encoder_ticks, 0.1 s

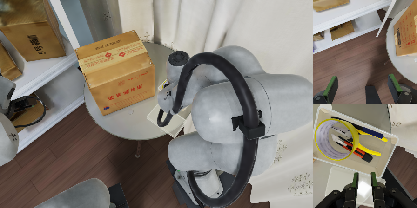R joints -9 -19 -5 -175 -21 159 50, 303 -304 98, 5 -12 -99, -67 -74 5, 28. L joints 5 -62 5 -161 1 127 10, 349 276 395, 47 0 -88, -1 -100 -1, 91. Camera -119 5 1055, 41 -19 -89, -42 -91 0
1942,1830,1991,62,1812,3855,2612,28,2100,1339,2106,213,2059,3493,2164,91

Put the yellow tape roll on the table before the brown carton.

1878,1849,2070,76,1789,3865,2812,28,2100,1339,2106,213,2059,3493,2164,91
